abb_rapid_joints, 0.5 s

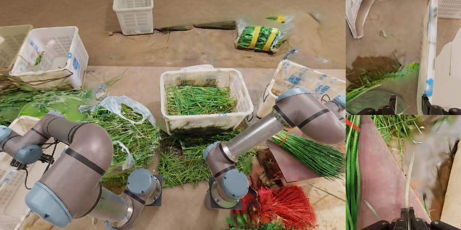R joints 24 -43 77 -124 -90 44, 424 -821 368, 0 0 -100, 95 -32 0, 5. L joints 154 -83 110 -117 -90 75, 99 721 539, 0 0 -100, 17 98 0, 39. Camera -174 49 1438, 54 3 -84, 3 -100 -1
T_ROB_R: MoveAbsJ [24.4,-43.5,77.5,-123.7,-89.6,43.6], vmax, fine, tool0;
T_ROB_R: g_MoveTo 4.6;
T_ROB_L: MoveAbsJ [154.1,-82.9,109.7,-116.8,-89.6,74.8], vmax, fine, tool0;
T_ROB_L: g_MoveTo 39.4;

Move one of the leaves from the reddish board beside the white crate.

T_ROB_R: MoveAbsJ [29.7,-44.3,76.7,-122.1,-89.6,39.5], vmax, fine, tool0;
T_ROB_R: g_MoveTo 0.2;
T_ROB_L: g_MoveTo 39.6;
